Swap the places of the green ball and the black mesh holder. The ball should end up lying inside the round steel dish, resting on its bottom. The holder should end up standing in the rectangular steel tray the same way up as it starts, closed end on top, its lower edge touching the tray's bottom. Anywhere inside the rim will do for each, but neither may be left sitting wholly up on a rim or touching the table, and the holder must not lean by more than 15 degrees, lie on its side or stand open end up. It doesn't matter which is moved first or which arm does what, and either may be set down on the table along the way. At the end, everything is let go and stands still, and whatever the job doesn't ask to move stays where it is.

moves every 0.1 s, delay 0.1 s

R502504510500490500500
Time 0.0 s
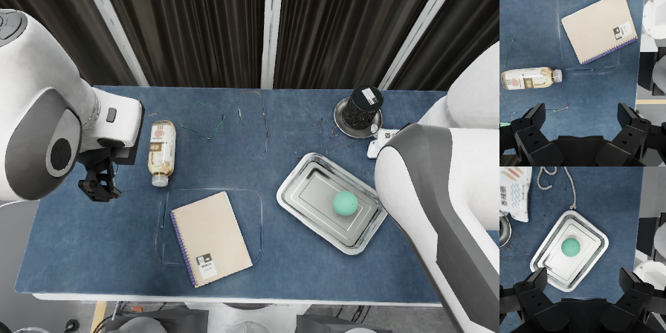C569 R562643297500600498496498400085e557556181 L439642305500600497495497400085e432555189

R503509520500481500500
R506516535500473500500
R509523548498469500500
R512531562497468499500
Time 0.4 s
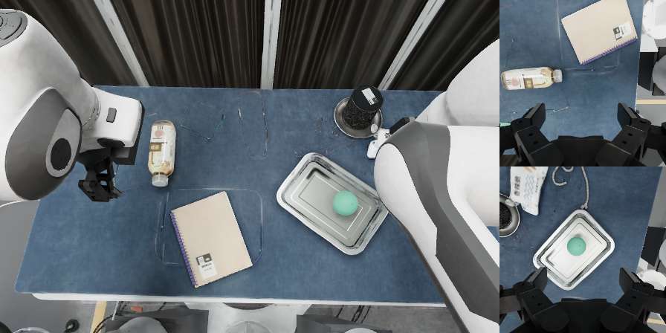C569 R562644303500600502517502401085e558554187 L439642305500600497495497400085e432555189

R514536572496468498500
R515539578496467498500
R515541580496467498500
R515541581496467497500
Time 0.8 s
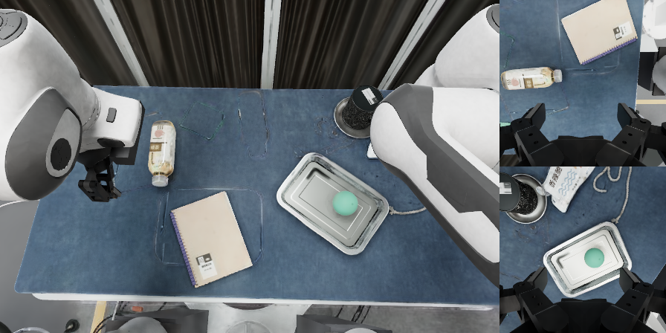C569 R565651320499600503543503410085e561549205 L439642305500600497495497400085e432555189

R515540581496467497500
R514541579497467498500
R513543577497466499500
R511549570498467500500
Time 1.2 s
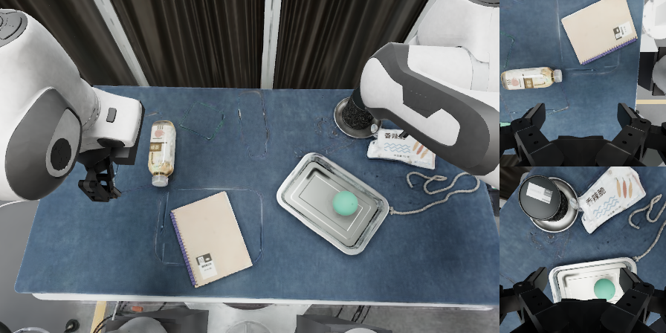C569 R570661341501600501571500429085e561549232 L439642305500600497495497400085e432555189

R509554564498467501500
R506555550498467501500
R505554537498467501500
R504544524499467501500
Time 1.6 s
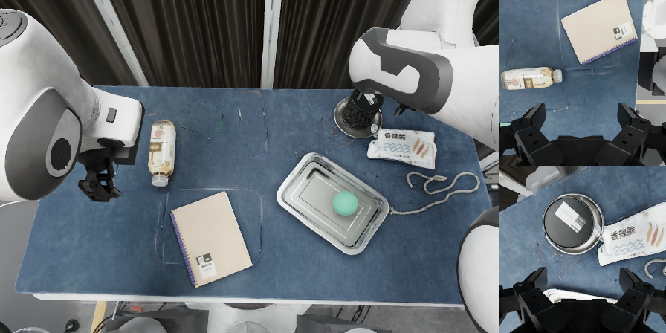C569 R573677359502600501592498462085e560557254 L439642305500600497495497400085e432555189

R502535515499467502500
R500521509499476502500
R500511505499486502500
R499505505500494502500
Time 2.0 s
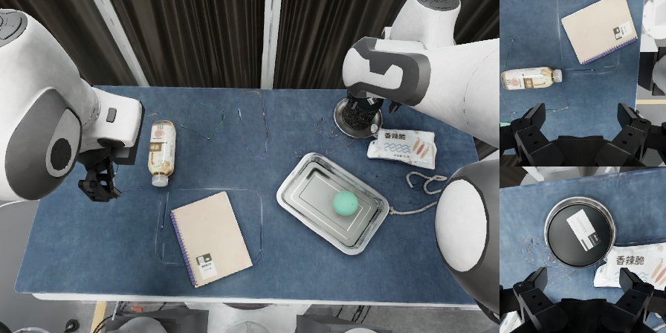C569 R574685362502600500599498486085e561561261 L439642305500600497495497400085e432555189

R499503504500497502500
R500504503
R500505502
R500505502
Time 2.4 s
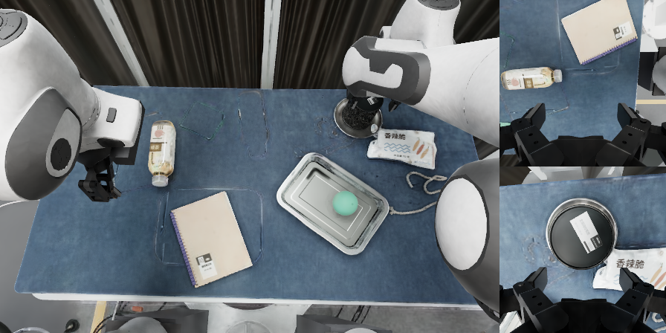C569 R573685362501600500599499489085e561561261 L439642305500600497495497400085e432555189

R500505502
R500504502
R499502502
hold
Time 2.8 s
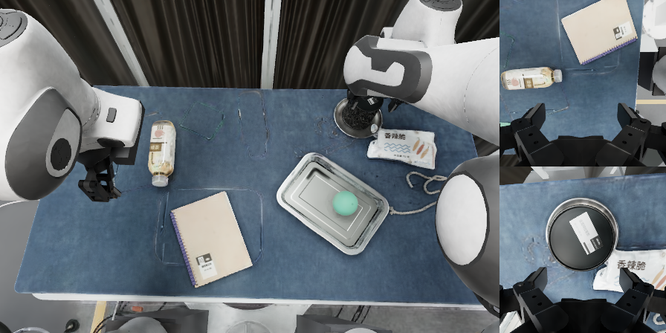C569 R574686362500600500599500490085e561562262 L439642305500600497495497400085e432555189

hold
hold
hold
hold
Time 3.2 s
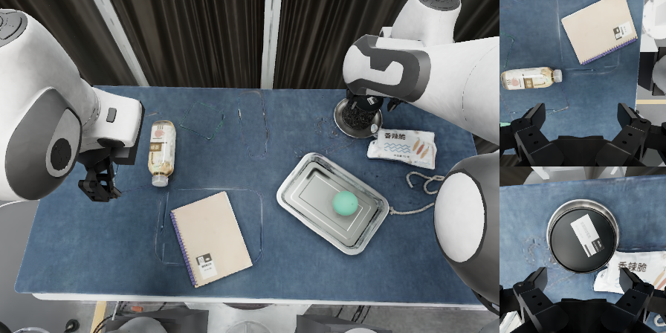C569 R573686363500600500600500490085e561562263 L439642305500600497495497400085e432555189

hold
R499503496
R498507493
R498516495
R499524498
R499525504
R500524508
R501516514
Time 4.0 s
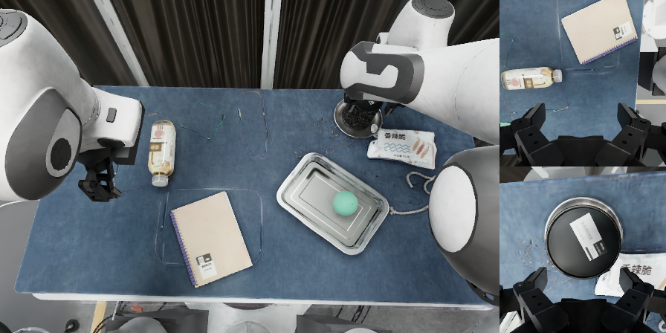C569 R573691363500600500599500490085e561564265 L439642305500600497495497400085e432555189

R501508519
R502502521
R502500520
R501500517
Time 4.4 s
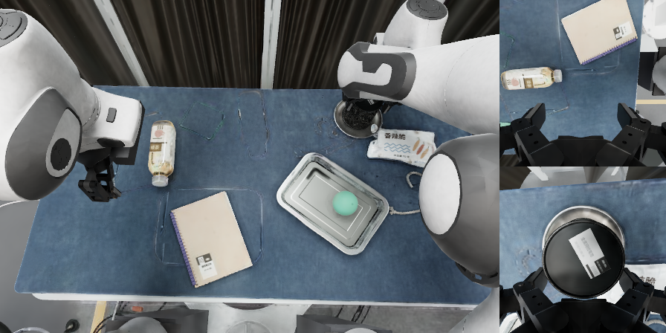C569 R574694368500600501599500490085e562567269 L439642305500600497495497400085e432555189

R501501515
R500501510
R500502506
R500502503
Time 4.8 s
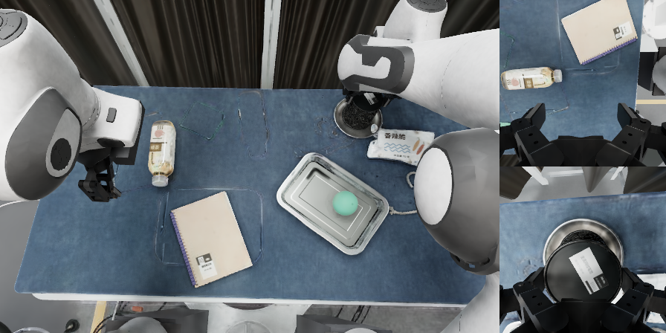C569 R574694371500600501599500490085e562569271 L439642305500600497495497400085e432555189

hold
hold
hold
hold
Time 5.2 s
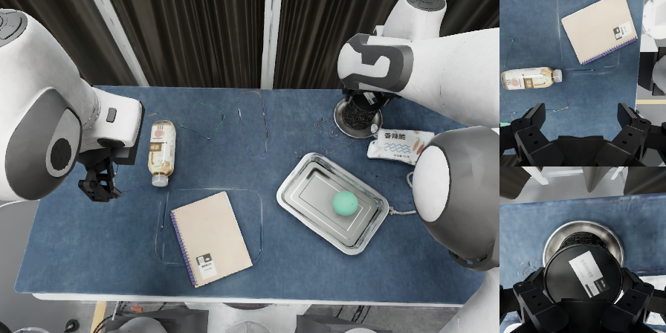C569 R574694372500600501599500490085e562569272 L439642305500600497495497400085e432555189

hold
hold
hold
hold
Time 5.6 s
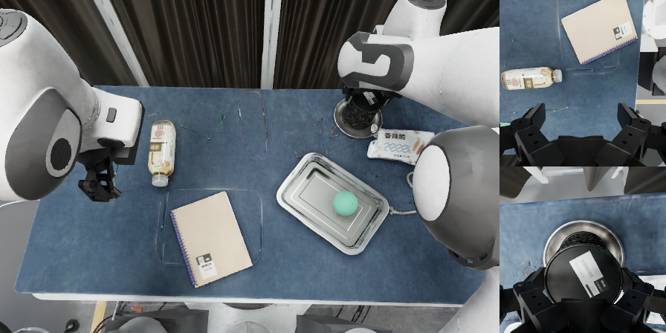C569 R574694372500600500599500490085e562569272 L439642305500600497495497400085e432555189

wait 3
R500499499500500500460
R500499499500500500460
R500498499500500500460
R500500498500500500460
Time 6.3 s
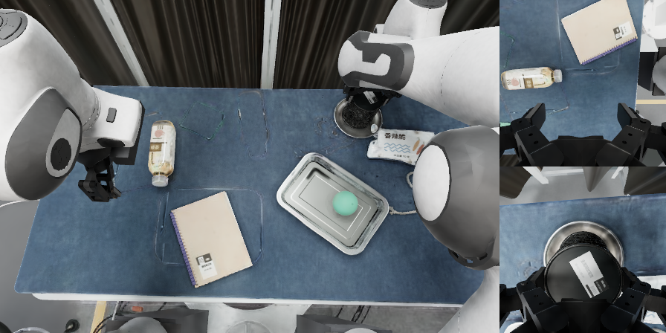C569 R574694372500600500599500490080e562569272 L439642305500600497495497400085e432555189

R500493498500500500460
R500486499500500500460
R498474496
R496462493
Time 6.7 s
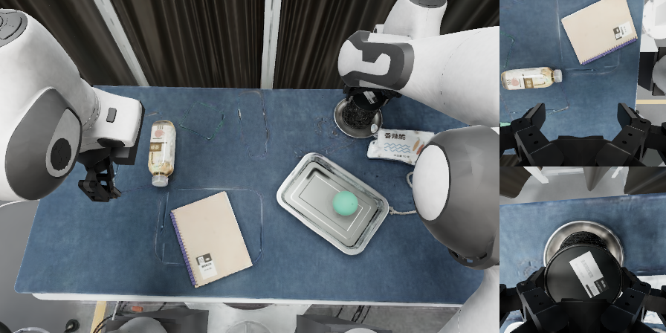C569 R574694372500600500599500490080e562569272 L439642305500600497495497400085e432555189

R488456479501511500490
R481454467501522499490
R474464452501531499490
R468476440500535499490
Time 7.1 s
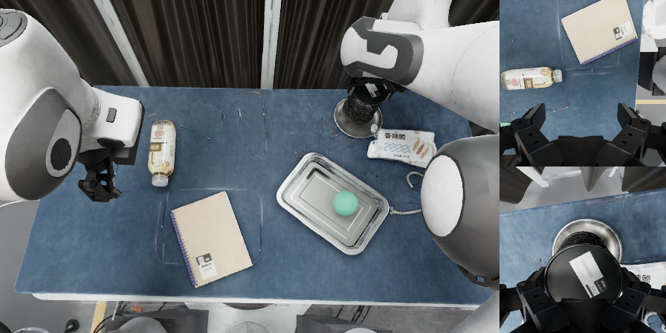C569 R571684371499600500598501479080e561565267 L439642305500600497495497400085e432555189

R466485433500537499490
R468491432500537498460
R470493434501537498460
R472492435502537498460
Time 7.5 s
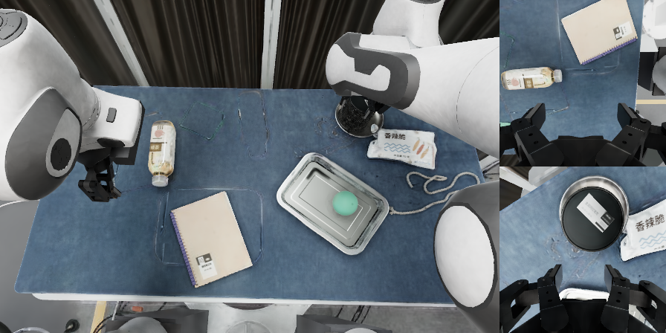C569 R559680355498600497581500442040e558557255 L439642305500600497495497400085e432555189

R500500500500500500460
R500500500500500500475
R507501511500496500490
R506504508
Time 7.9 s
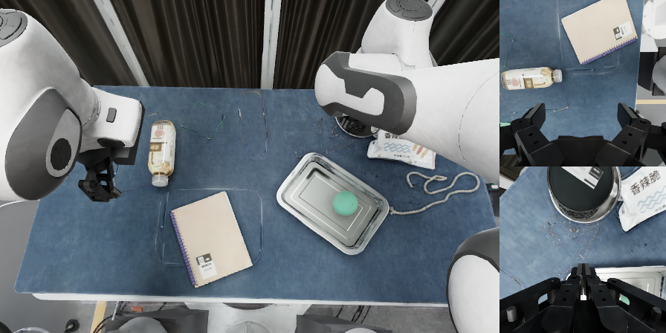C569 R555679349498600498575500434001e557555249 L439642305500600497495497400085e432555189

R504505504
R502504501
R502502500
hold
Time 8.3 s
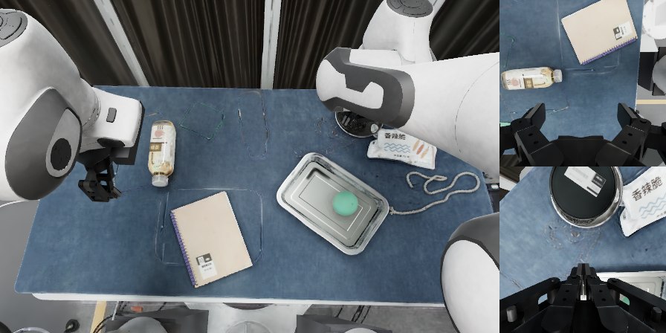C569 R556680351498600497576500435001e557556252 L439642305500600497495497400085e432555189

hold
hold
hold
R498500499
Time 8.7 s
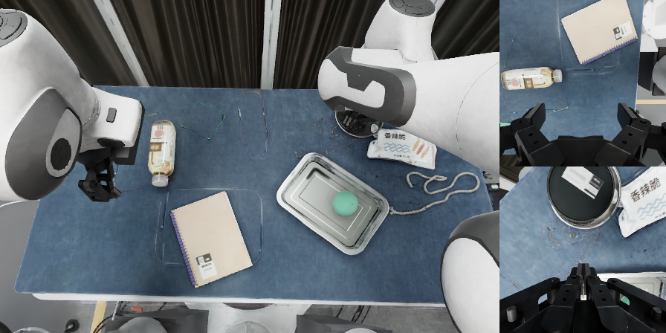C569 R557680351498600497576499435001e557556252 L439642305500600497495497400085e432555189

R498500499
hold
hold
hold
hold
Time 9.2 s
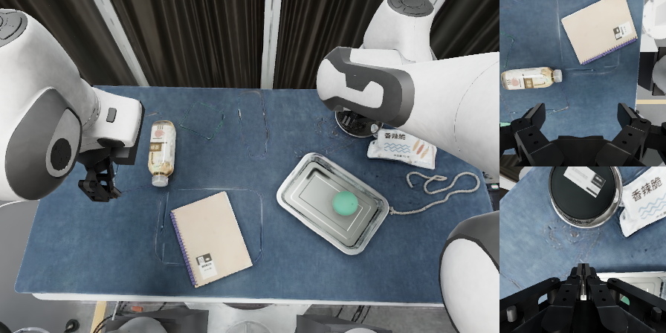C569 R556680351498600497576499435001e557556252 L439642305500600497495497400085e432555189

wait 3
R507500504501492500540
R515499508501483499540
R527499515501476499540
R537500522502474499540
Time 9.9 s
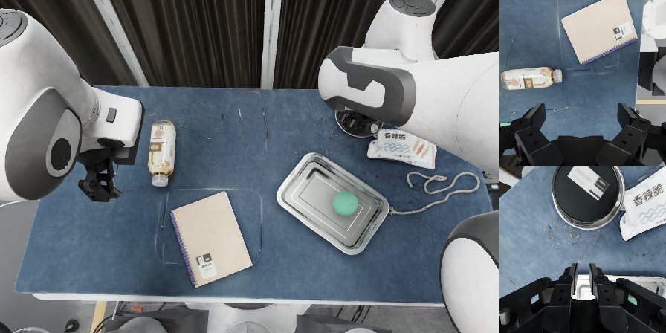C569 R558680351498600497582500443021e557556252 L439642305500600497495497400085e432555189

R541504525502473499540
R540508525501472498540
R530513520501470498533
R519515515501468498521
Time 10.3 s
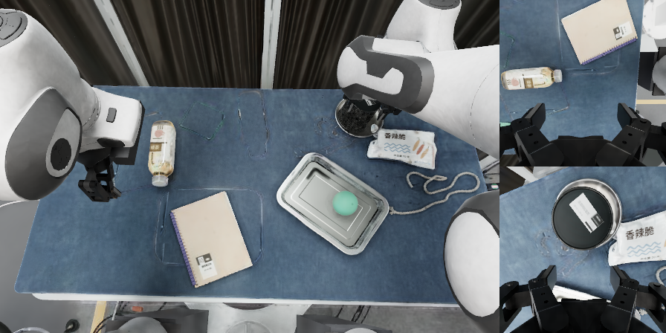C569 R569681357499600499596501471076e560558256 L439642305500600497495497400085e432555189

R509512511501477498509
R504507509502486499500
R502503507502493498500
R503500507502496498500
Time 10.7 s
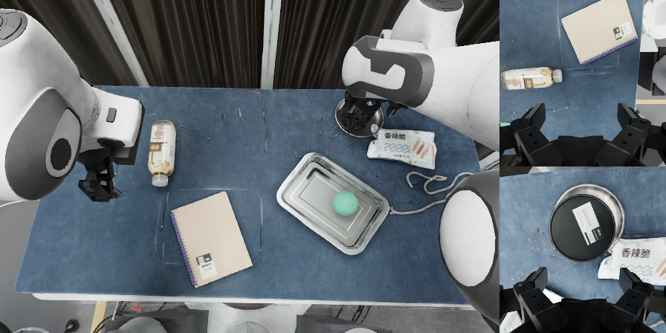C569 R571684358499600498599501488084e560559258 L439642305500600497495497400085e432555189

R504499506502498498500
R505499506502498498500
R506500505
R505501503
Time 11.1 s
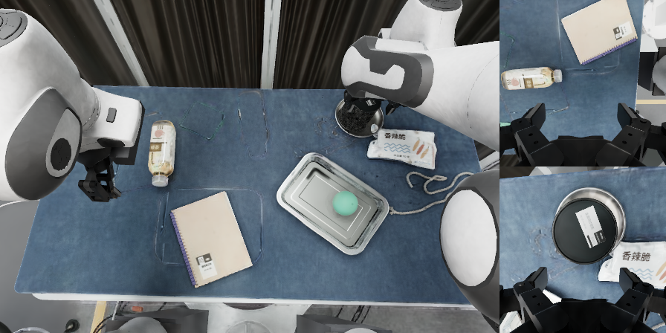C569 R571683359499600499600501490084e561559259 L439642305500600497495497400085e432555189

R503501502
hold
hold
hold
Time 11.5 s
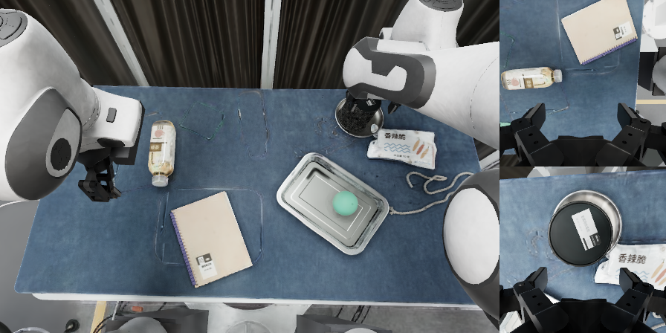C569 R572683360500600500600500491084e561560259 L439642305500600497495497400085e432555189

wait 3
R500501499498501503500
R499501499497501507500
R498502499495501510500
R496502499494500513500
R496506500495500511500
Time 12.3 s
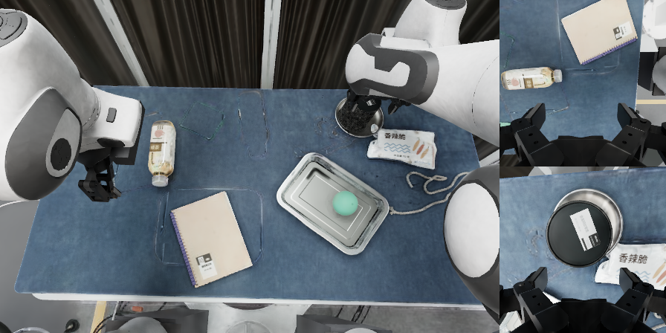C569 R573684359497600498600503491084e562560260 L439642305500600497495497400085e432555189

R496510502497500508500
R493518503498500506500
R490523504498500505500
R489522509499500505500
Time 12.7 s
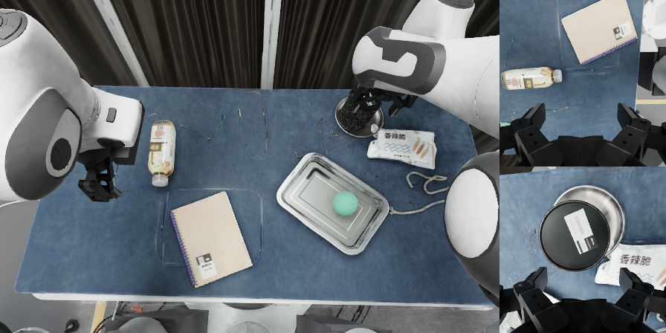C569 R574687360493600494599507491084e564562263 L439642305500600497495497400085e432555189

R491520514500500505500
R493512518501500504500
R495506521501501504500
R496502521501501504500
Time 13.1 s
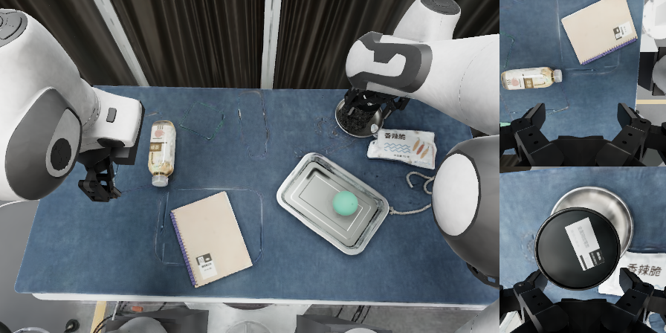C569 R573694363493600494599507491084e564566268 L439642305500600497495497400085e432555189

R496500519501501504500
R496499517500501504500
R495499514499501505500
R495499510499501505500
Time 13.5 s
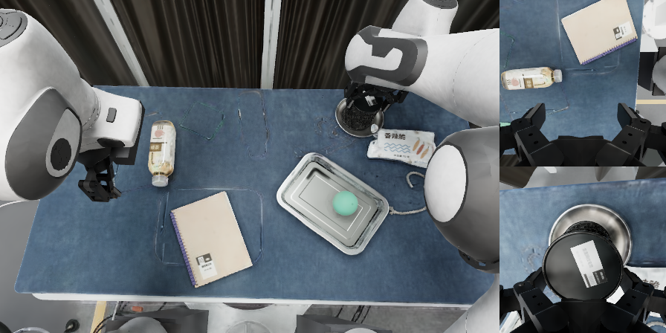C569 R573694369493600495599507491084e564569271 L439642305500600497495497400085e432555189

R494499506499501505500
R494498502499501505500
R493498499499501504500
R493497499499501504500
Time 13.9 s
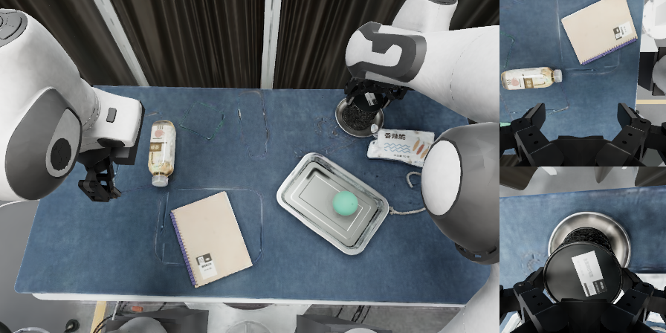C569 R573694370492600495599507491084e565570273 L439642305500600497495497400085e432555189

R494497499499500504500
R496497499
R498498499
hold
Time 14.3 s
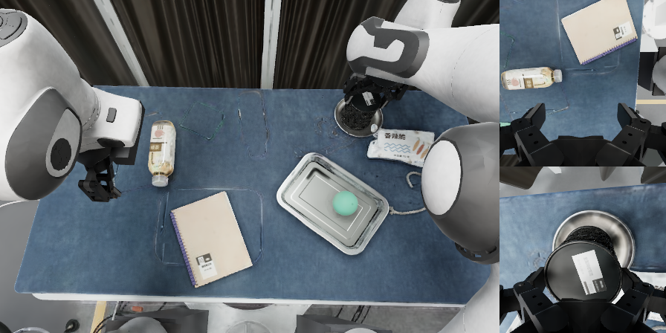C569 R572694370489599494599511491084e565570273 L439642305500600497495497400085e432555189

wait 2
R500501501502500496500
R500503502503500493500
R501504503505500490500
R502505503506501487500
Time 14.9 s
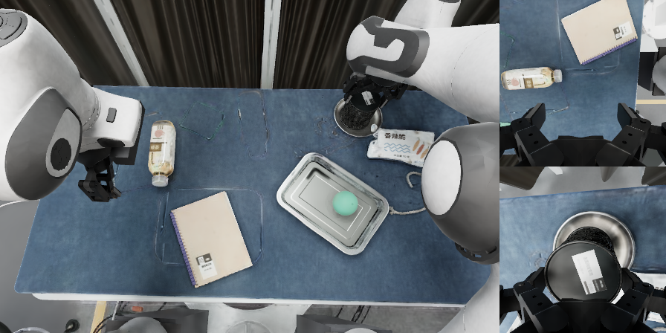C569 R571694372490599496599510492084e564570273 L439642305500600497495497400085e432555189

R503506499505501488500
R503504496503502490500
R504502495502502493500
R506501495501502494500
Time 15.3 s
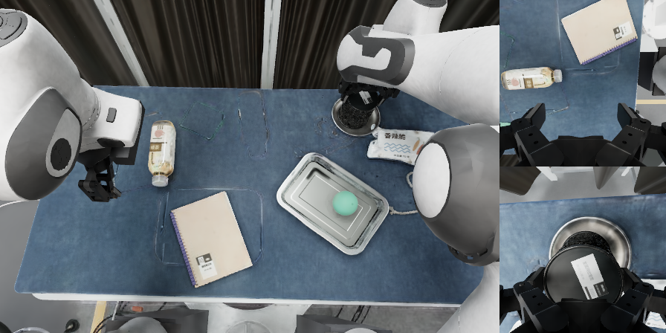C569 R570695372495600499600505492084e562570273 L439642305500600497495497400085e432555189

R507500496502501494500
R507500496502501494500
R505500495501501495500
R502498495500501497500
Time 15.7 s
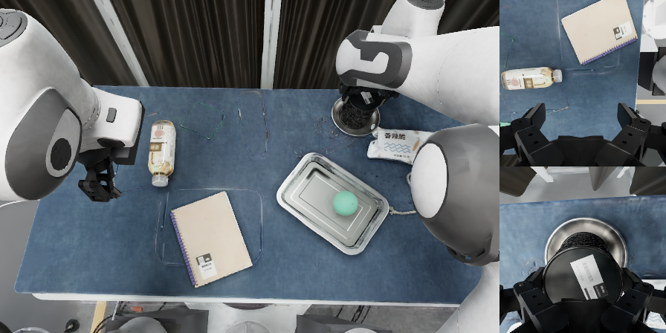C569 R572696372498600500600502492084e562570273 L439642305500600497495497400085e432555189

R500496496
R500495498
R500496499
R501498499
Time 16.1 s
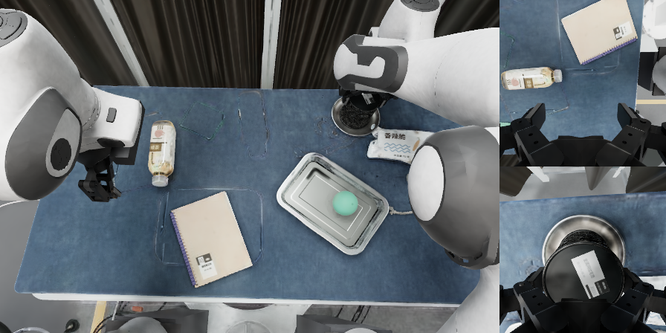C569 R572695372500600500600500491084e561570272 L439642305500600497495497400085e432555189

hold
hold
hold
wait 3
R500501501500500500460
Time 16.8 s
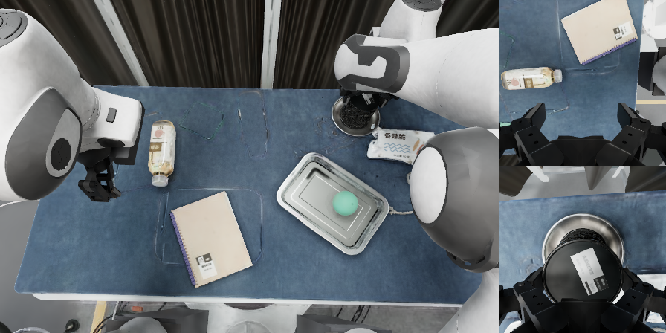C569 R572695371500600500600500491084e561569272 L439642305500600497495497400085e432555189

R500500501500500500460
R500500501500500500460
R500501500500500500460
R500499501500500500460
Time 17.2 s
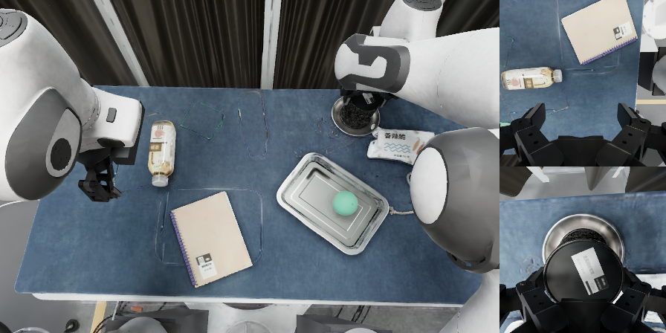C569 R572694371500600500600500491081e561569271 L439642305500600497495497400085e432555189

R500496501500500500460
R500492502
R500489502
R500489502
R500489501
R500491501
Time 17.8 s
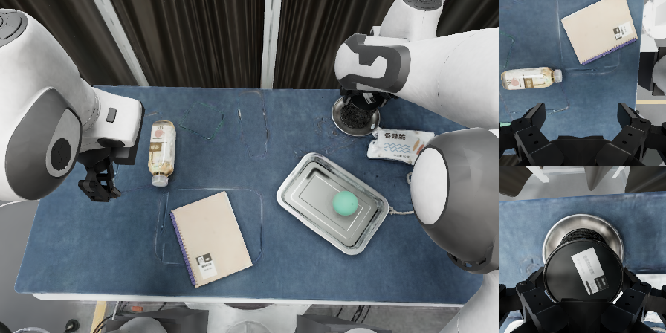C569 R572694371500600500600500491081e561569271 L439642305500600497495497400085e432555189

R500492500
R499493500
R500493500
R500493500
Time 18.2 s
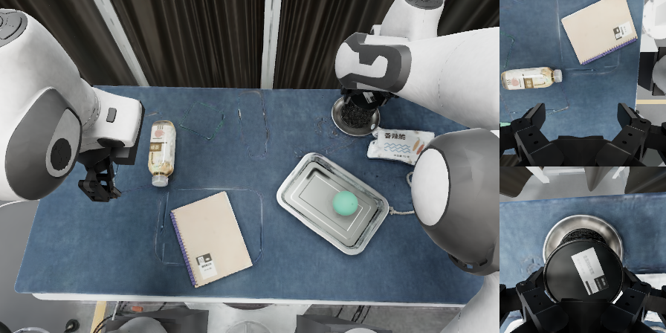C569 R572693371500600500600500491081e561568271 L439642305500600497495497400085e432555189

R500495501
R500497501
hold
hold
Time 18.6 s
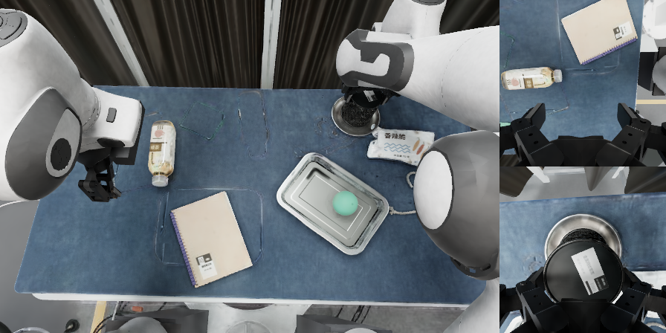C569 R572691371500600500600500491081e561568270 L439642305500600497495497400085e432555189

R500502501
R500502501
R500502501
R500502501
R500502501
R500502501
R500502501
R499493500500513500490
R498485499500525500490
R493474491500533500490
R488464482500536500490
